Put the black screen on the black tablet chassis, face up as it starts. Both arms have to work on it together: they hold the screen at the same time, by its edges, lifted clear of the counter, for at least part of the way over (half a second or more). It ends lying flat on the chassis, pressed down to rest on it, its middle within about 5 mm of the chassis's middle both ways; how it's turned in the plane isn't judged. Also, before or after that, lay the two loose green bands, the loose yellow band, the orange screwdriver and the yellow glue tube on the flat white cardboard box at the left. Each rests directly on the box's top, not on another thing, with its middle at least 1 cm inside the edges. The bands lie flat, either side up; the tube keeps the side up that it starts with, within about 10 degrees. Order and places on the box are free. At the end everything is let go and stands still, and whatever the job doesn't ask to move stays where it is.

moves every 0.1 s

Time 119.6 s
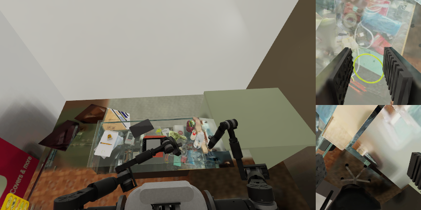C551 R602800385500600500572500569081e636771320 L536813383545588515533499406029e433764324

L487494515500494498490e494506497
L470491529499486497490e489511494
L451489542498479496490e484517490
L429489551498472496490e480521485
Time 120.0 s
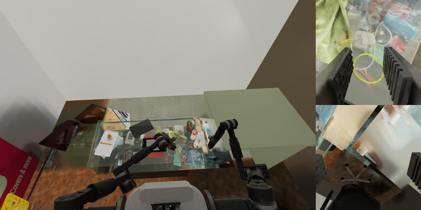C551 R602800385500600500572500569081e636771320 L520808397544586525554497416029e428769321

L405492557497466496490e477524482
L379497556497461496490e474525478
L355501548497457498490e473525475
L336505532497454500490e473524472
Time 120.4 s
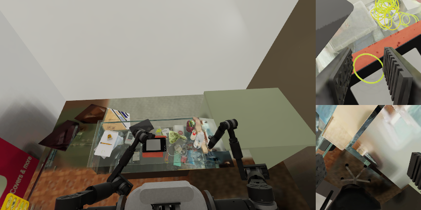C551 R602800385500600500572500569081e636771320 L466806417527586543592491461029e419778312

L327507512497452501490e474523471
L397506500498472501490e485513482
L399506488499473502490e486511482
L364503473498463503490e483514476
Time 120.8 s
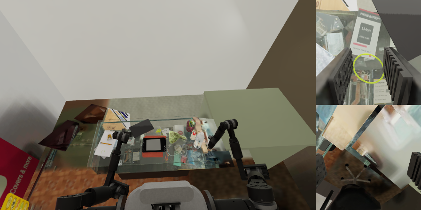C551 R602800385500600500572500569081e636771320 L413808413500588547599493512029e412784303

L353503457498460504490e481514474
L380500452499466504490e485511477
L413500457499474504490e489508483
L450499472499485502490e493504490
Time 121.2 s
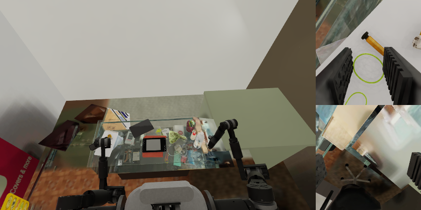C551 R602800385500600500572500569081e636771320 L368808394475588540584499554029e407789295

L482499489500495501490e497502496
L496500498
hold
hold
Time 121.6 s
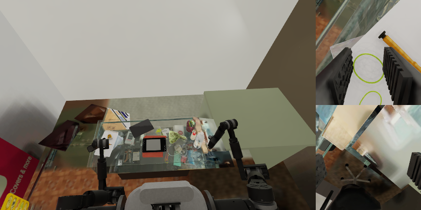C551 R602800385500600500572500569081e636771320 L366809393474588539583499556029e406789294

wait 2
L500504500
L500509500
L500507500
L500507499e485503496
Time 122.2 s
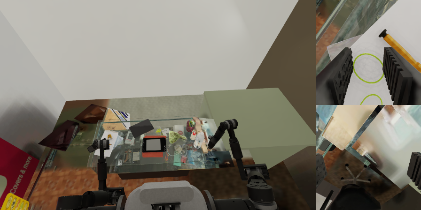C551 R602800385500600500572500569081e636771320 L366811393474588540583499556029e406790293

L500508500e482504494
L497507499
L499505499
L500504499
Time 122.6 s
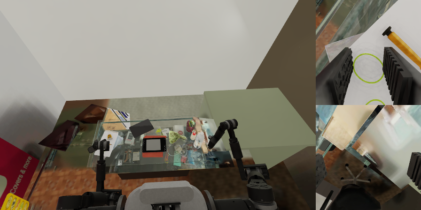C551 R602800385500600500572500569081e636771320 L365813393473588539583500556029e401791291

L500503500500500500514e492501499
L500501500500500500511e492500500
hold
hold
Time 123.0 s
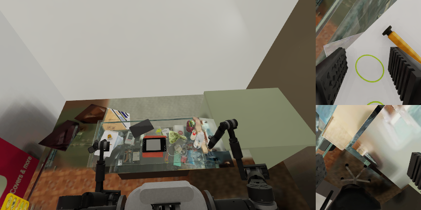C551 R602800385500600500572500569081e636771320 L365813393473588540583500556040e400791290

hold
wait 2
L500494500
L500488500
L500485501
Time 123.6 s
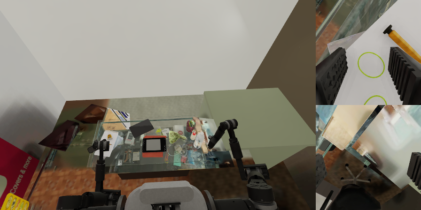C551 R602800385500600500572500569081e636771320 L365811392473588539582500557040e400791291

L500485501
L500485501
L500490501e492498506
L500496501e492499503
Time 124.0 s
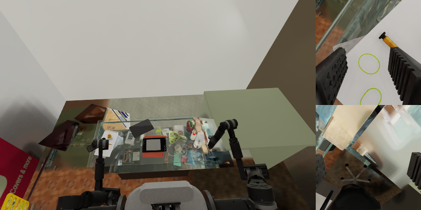C551 R602800385500600500572500569081e636771320 L366807392474588539583500556040e399790293

hold
hold
hold
L506501502499501499500e500499502
L525503507499504498500e503498505
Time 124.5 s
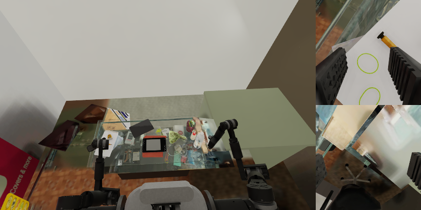C551 R602800385500600500572500569081e636771320 L368807393475589539583500555040e398789294

L550505513498509496500e508497508
L575506515497513495500e513496511
L596505514497516494500e518495513
L612505508496520494500e521493515
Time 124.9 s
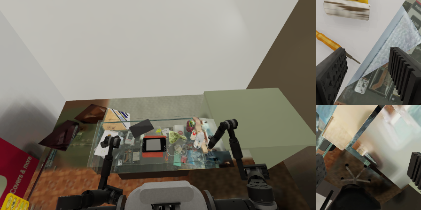C551 R602800385500600500572500569081e636771320 L400810400490592539592494538040e403788299

L623503499495522494500e524491517
L628500488494523495500e527489519
L628497476494524497500e529488519
L622495466495524499500e530486518
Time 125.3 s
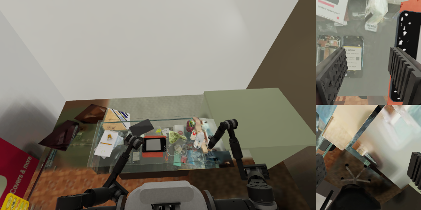C551 R602800385500600500572500569081e636771320 L453810395508595531599490506040e414784306

L612494456495524501500e530485516
L600494450496522503500e530485515
L585495448497520504500e528485513
L569497450498518505500e526486510
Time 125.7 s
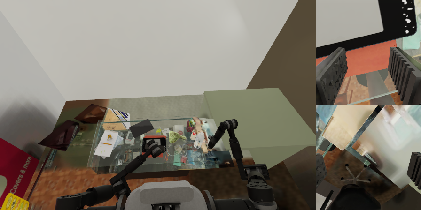C551 R602800385500600500572500569081e636771320 L493809376512597522597493477040e425778312

L553498455499515506500e523487508
L540498462500512505500e519489506
L527499472500509504500e513492504
L515500483500505502500e508495502
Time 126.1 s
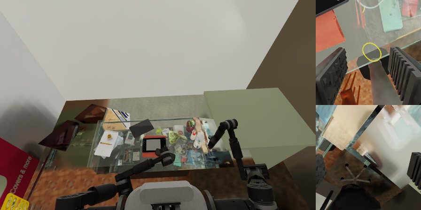C551 R602800385500600500572500569081e636771320 L508808362509598519592499462040e432774314

L506500494e503498501
hold
hold
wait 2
L500504501500498501500
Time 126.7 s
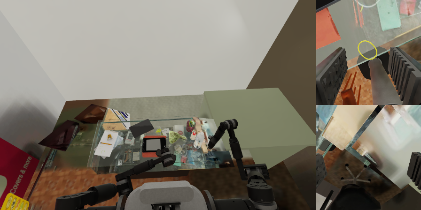C551 R602800385500600500572500569081e636771320 L509809361508598519592499462040e432774314

L500508502500496500500
L500511503500494500500
L500513503500492500500
L500509502500495500500e506504490
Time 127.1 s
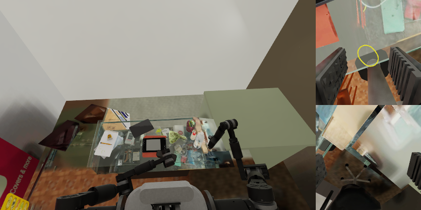C551 R602800385500600500572500569081e636771320 L509812363507598520595500470040e433774313

L500509501500497500500e505504490
L501512500499496500500
L500510500
L500508500
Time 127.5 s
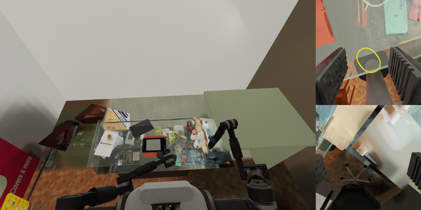C551 R602800385500600500572500569081e636771320 L509816363506598520596500473040e434775310

L500509500
L500508499
L499507499
L499505500
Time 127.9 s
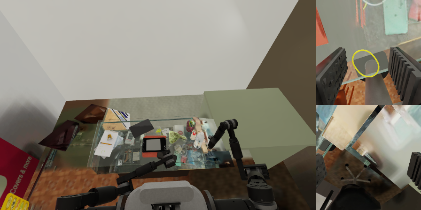C551 R602800385500600500572500569081e636771320 L510818363506598520596499473040e434776310

L500504500e503503493
L500504500e503503493
L501504498
L500502499
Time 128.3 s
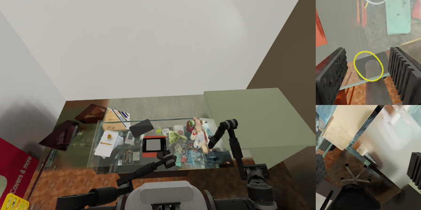C551 R602800385500600500572500569081e636771320 L509820363506598520596500474040e435777308

L500502499
L500502499500500500490
L500501500500500500490
hold
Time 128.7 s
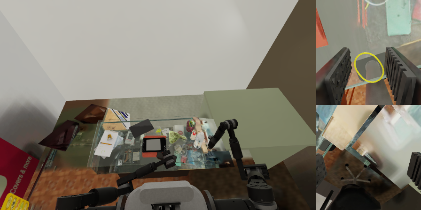C551 R602800385500600500572500569081e636771320 L509820364506598521597500474032e435777308

hold
hold
hold
L500500500500500500485
L500501500500500500485
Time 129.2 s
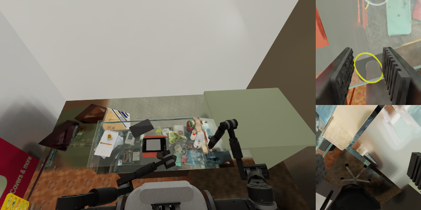C551 R602800385500600500572500569081e636771320 L509820364506598521596500474027e435777308

L500501499500500500491
L500500499500500500491
L500500500500500500491
L500496500
L500490500
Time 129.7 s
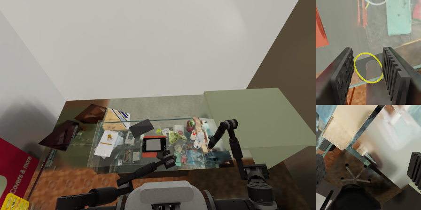C551 R602800385500600500572500569081e636771320 L509820363505598520596500474027e435777308

L500487500
L501485500
L501486501
L501492501
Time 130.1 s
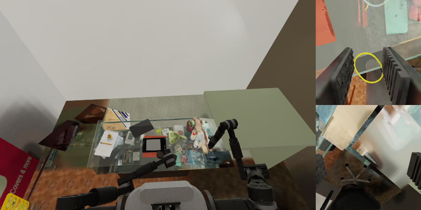C551 R602800385500600500572500569081e636771320 L509815363505598520596500474027e436776309

L500498500
hold
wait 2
L497499503e499500500
L492497510e497501500
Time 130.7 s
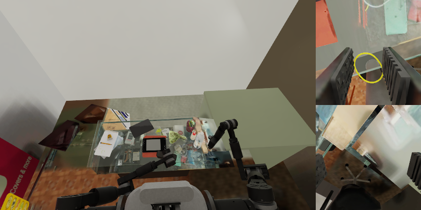C551 R602800385500600500572500569081e636771320 L508814364506598520596500473027e435776309

L484495520500500499490e495501501
L474494529e492502501
L465492536499499498490e491502502
L455492541e489503502
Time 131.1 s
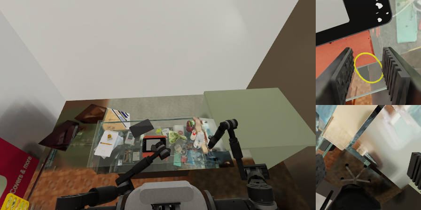C551 R602800385500600500572500569081e636771320 L496811376508598519596497473027e433776309

L444492544500499498490e488503501
L434493544e487504500
L425494543500498498490e487504500
L418495538501497498490e487503500
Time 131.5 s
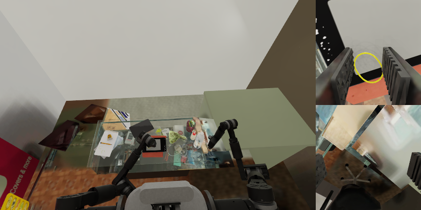C551 R602800385500600500572500569081e636771320 L468809393510598520596496472027e428778310

L411497532501496499490e487503499
L407500523501496500490e488503499
L406501515501496501490e489502499
L408503506500496501490e490502499
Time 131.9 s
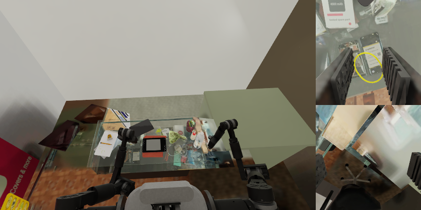C551 R602800385500600500572500569081e636771320 L429809400509597521597497475027e423779309

L413504497500496501490e491501499
L420505491500496501490e493501498
L428506486499497501490e494501499
L439505483499497501490e495501499
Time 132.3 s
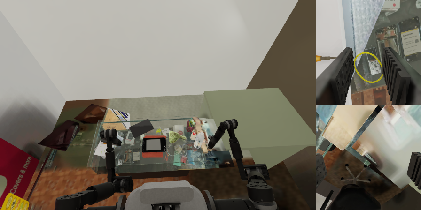C551 R602800385500600500572500569081e636771320 L401811395506598521598498478027e421779308

L452504484499497501490e496501499
L466503487e498500499
L480501492e499500499
L492500497e499500499
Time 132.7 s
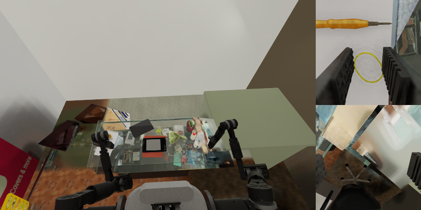C551 R602800385500600500572500569081e636771320 L386813389505598520598499481027e420780308

hold
hold
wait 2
L500504500
L500507500
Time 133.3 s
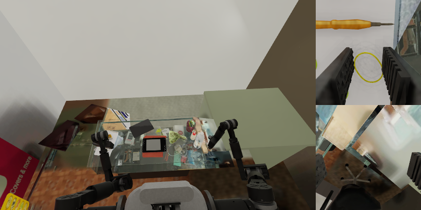C551 R602800385500600500572500569081e636771320 L385813390505598521598499481027e420780308

L500507499e483509492
L500505499e477511491
L496503498500500501514
L498501499500500501511
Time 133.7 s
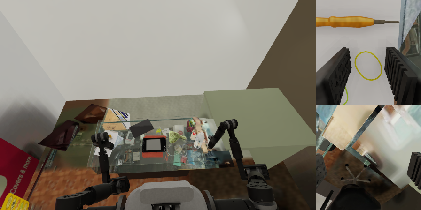C551 R602800385500600500572500569081e636771320 L385814389505598521598499481036e414782305

hold
hold
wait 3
L500494500
L500488500
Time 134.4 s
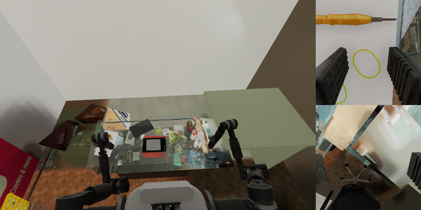C551 R602800385500600500572500569081e636771320 L385814389505598520598499481038e413782305

L500485501500500500507e486501504
L500485501500500500507e482501504
L497489501
L498489501501500500507
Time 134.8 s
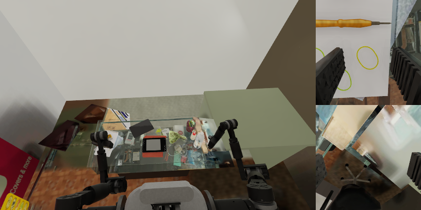C551 R602800385500600500572500569081e636771320 L385808389504598520598499481047e409782307

L500487501501500500507
L500489501e486500503
L500488501500500500506e483500504
L496486500500500501506
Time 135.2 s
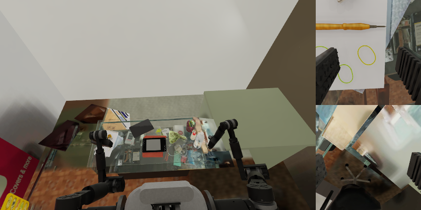C551 R602800385500600500572500569081e636771320 L385803389505598520598499481056e406782308

L498489501
L500494501
hold
Le495501500
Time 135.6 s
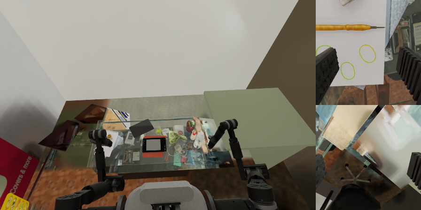C551 R602800385500600500572500569081e636771320 L385801389504598520598499481057e405781309

Le495501500
hold
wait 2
L502501501e499500500
L506501504500499500500e500499502
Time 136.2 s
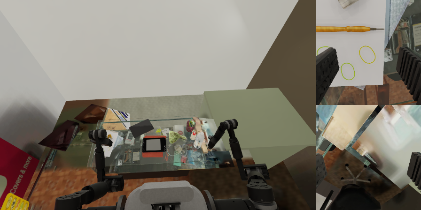C551 R602800385500600500572500569081e636771320 L385801390504598521598500482057e404781310

L512501509499498500500e502497504
L518502513499497500500e503496507
L524502517500496501500e505495508
L530503520500496501500e507494509
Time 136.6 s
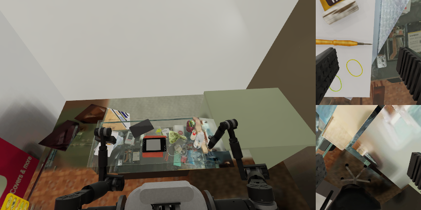C551 R602800385500600500572500569081e636771320 L391802394503598520599500487057e405780311

L536503522499495501500e507492512
L540502523500494502500e508490513
L544502524501494502500e510490513
L547503523501493502500e511489514
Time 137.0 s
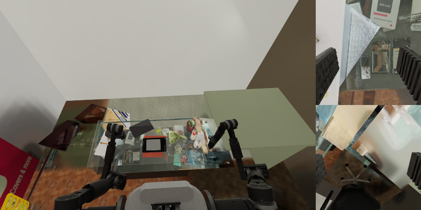C551 R602800385500600500572500569081e636771320 L409804406498598520600502498057e409776317

L549503522502493503500e511487515
L550503521503492504500e512486515
L551503520503492505500e513485516
L551503518505492505500e514484516
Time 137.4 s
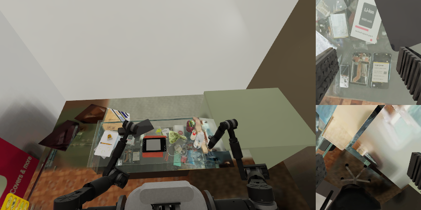C551 R602800385500600500572500569081e636771320 L427805414491597523599507511057e413771323

L549502517506491505500e514484514
L546503515507491505500e514484514
L543502514509492504500e514484513
L540502513510492504500e514484512
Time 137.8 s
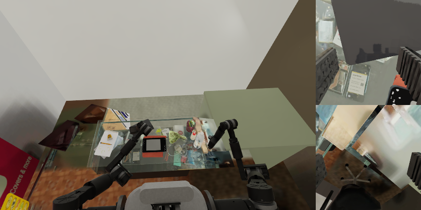C551 R602800385500600500572500569081e636771320 L448807423480592532595511528057e419764329

L536502512510492504500e515483512
L532500511510492504500e515482511
L528499511511493504500e514483510
L524498512512494503500e513484508
